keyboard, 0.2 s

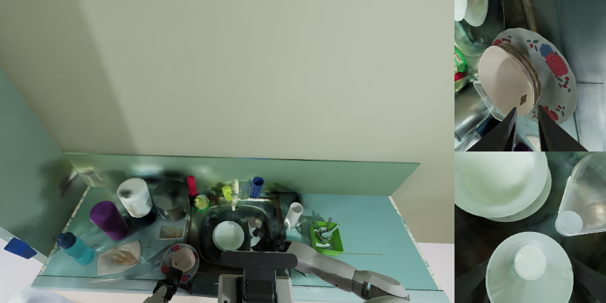R 178 1284 530, -47 77 43, 67 -1 74, 73. L -232 1201 349, 5 81 58, -31 56 -76, 23. Camera 1305, 1 71 70, 100 -1 0

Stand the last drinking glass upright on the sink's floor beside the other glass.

R> x40 L> x1
